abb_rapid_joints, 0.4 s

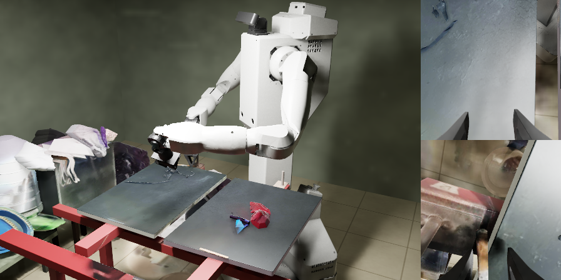R joints -19 -47 55 116 49 3 86, 373 -140 19, 1 1 -100, 51 86 1, 30. L joints 46 47 -49 -83 8 -20 96, 571 219 180, -31 -50 -81, -71 69 -15, 39. Camera 949 1773 875, -31 -89 -34, -94 33 0
T_ROB_R: MoveAbsJ [-19.5,-47.5,55.2,116.3,48.7,2.9,86.1], vmax, fine, tool0;
T_ROB_R: g_MoveTo 29.8;
T_ROB_L: MoveAbsJ [45.7,46.5,-49.2,-82.6,8.5,-20.5,95.5], vmax, fine, tool0;
T_ROB_L: g_MoveTo 38.5;

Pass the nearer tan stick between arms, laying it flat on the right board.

T_ROB_R: MoveAbsJ [-20.9,-48.1,57.8,115.3,48.6,2.2,84.5], vmax, fine, tool0;
T_ROB_R: g_MoveTo 29.5;
T_ROB_L: g_MoveTo 38.0;
